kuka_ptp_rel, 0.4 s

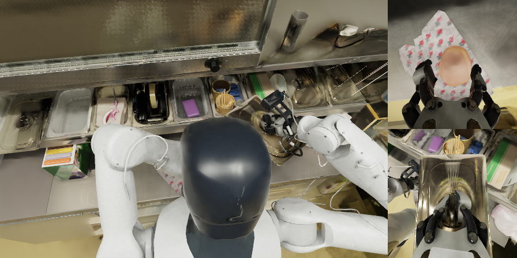R joints -40 29 85 -132 41 5 54, 342 -250 345, 66 38 -65, 50 -87 0, 9. L joints 127 92 -142 -120 -111 40 23, 351 -15 83, 52 -7 -85, -17 -98 -2, 85. Camera -76 64 1017, 53 -8 -84, -14 -99 0

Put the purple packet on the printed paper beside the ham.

R: GRIP(0.0)
L: PTP_REL {A1 -17.90, A2 -9.42, A3 -1.95, A4 -2.66, A5 2.50, A6 2.45, A7 -15.25}
L: GRIP(82.4)
